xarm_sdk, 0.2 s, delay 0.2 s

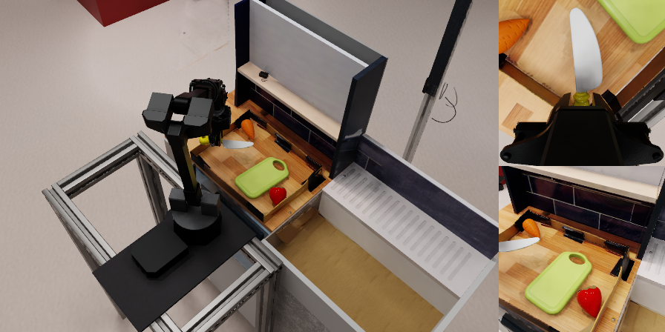R 169 131 71, 0 0 -100, -78 -63 0, 22. Camera -275 -451 892, 43 45 -79, 73 -69 0
arm.set_servo_cartesian([169.0, 130.5, 71.4, -179.9, 0.0, -51.0])
arm.set_gripper_position(336)

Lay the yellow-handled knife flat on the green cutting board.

arm.set_servo_cartesian([182.2, 87.7, 73.6, -178.2, 0.2, -36.3])
arm.set_gripper_position(7)
